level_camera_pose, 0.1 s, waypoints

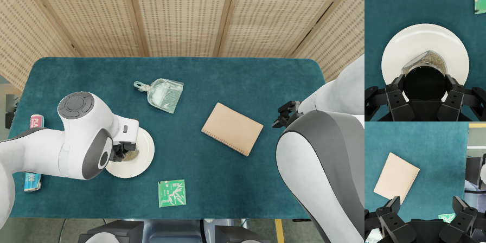R 238 453 122, 0 100 0, -4 0 -100, 85. L -210 666 172, 0 100 0, -5 0 -100, 63. Camera 762, 0 93 37, 100 0 0
R559613280500600500496500400085 L448666293500600500495500400063

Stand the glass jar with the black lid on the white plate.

L448666293500600500495500400085
